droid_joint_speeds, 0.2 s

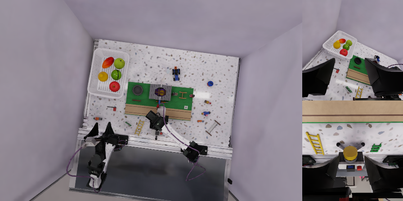R joints 58 108 85 -69 -1 56, 144 -9 84, -3 -1 -100, 3 -100 1, 71. L joints -11 10 54 -45 -24 -23, 137 332 336, 98 22 -2, 21 -90 38, 87. Camera 274 52 1429, 4 1 -100, 13 -99 -1

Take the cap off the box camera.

[0.00, 0.02, -0.08, 0.10, 0.00, 0.00, 0.20, 0.00, 0.00, 0.00, 0.00, 0.00, 0.00, 0.00]
